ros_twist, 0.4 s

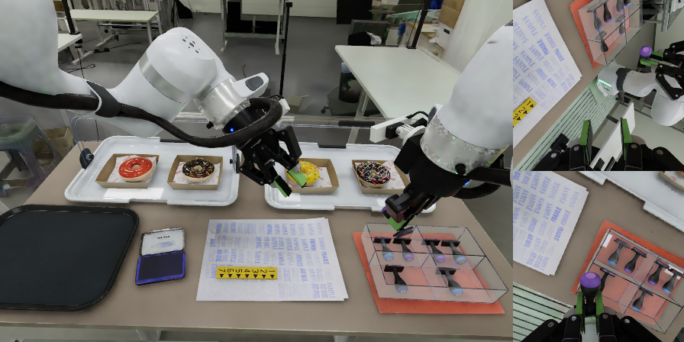R 293 -266 176, 14 5 -99, 45 -89 2, 15. L 344 -73 211, -46 -67 -58, -14 -60 79, 38. Camera -65 3 573, 78 -1 -63, 1 -100 3

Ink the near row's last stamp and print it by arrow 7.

right_twist: {linear: {x: 0.016, y: 0.125, z: 0.001}, angular: {x: 0.20, y: -0.21, z: 0.45}}
right_gripper: {position: 0.000}
left_twist: {linear: {x: 0.000, y: 0.000, z: 0.000}, angular: {x: 0.00, y: 0.00, z: 0.00}}
left_gripper: {position: 0.038}
